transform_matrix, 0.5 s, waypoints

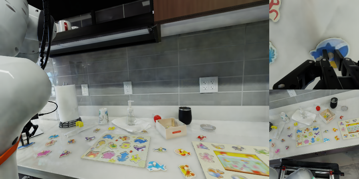R 221 541 20, 0 -1 -100, -93 36 0, 14. Camera -8 -313 352, 88 46 -11, 46 -89 -7
matrix: -0.365 -0.931 0.001 0.221 -0.931 0.365 -0.006 0.541 0.005 -0.003 -1.000 0.020; gripper: 0.014

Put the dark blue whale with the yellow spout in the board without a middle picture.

matrix: -0.364 -0.931 -0.001 0.221 -0.931 0.364 -0.006 0.541 0.006 -0.001 -1.000 0.020; gripper: 0.000
